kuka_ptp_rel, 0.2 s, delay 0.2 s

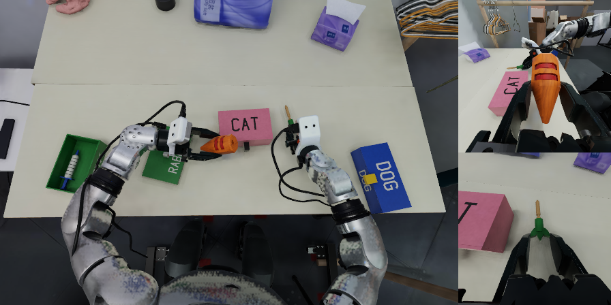R joints -51 -43 46 21 66 32 -8, 429 -118 40, 72 27 -64, 36 -93 1, 30. L joints -41 55 -38 20 -54 -4 -69, 314 77 137, 14 -97 -19, -99 -15 3, 40. Camera 146 34 691, 27 2 -96, 19 -98 3

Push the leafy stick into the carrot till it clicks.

R: PTP_REL {A1 -3.84, A2 -4.13, A3 2.81, A4 -4.17, A5 -2.08, A6 3.00, A7 6.14}
R: GRIP(0.0)
L: GRIP(0.0)
